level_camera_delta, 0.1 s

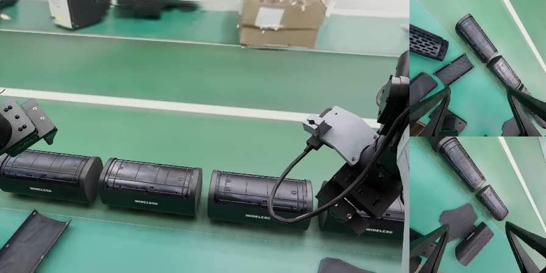R 213 391 353, 4 89 46, 73 -34 60, 98. L -290 397 422, -4 89 45, 76 -27 60, 97. Camera 647, 0 64 76, 100 0 0

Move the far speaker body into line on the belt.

R502495485503507502501 L513498490503511496501
